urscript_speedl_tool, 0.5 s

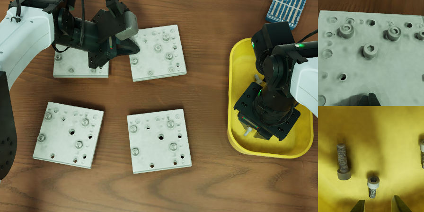R 203 672 170, -6 99 -14, 78 -4 -62, 19. L -42 664 335, 80 60 6, 12 -7 -99, 0. Camera 712, 2 95 30, 100 -2 0

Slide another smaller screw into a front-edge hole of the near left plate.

speedl(in_tool([-0.001, -0.002, 0.000, 0.00, 0.00, 0.00]), a=5) # right
rq_move(207) # right
speedl(in_tool([0.000, 0.001, 0.000, -0.01, 0.00, -0.01]), a=5) # left
rq_move(255) # left
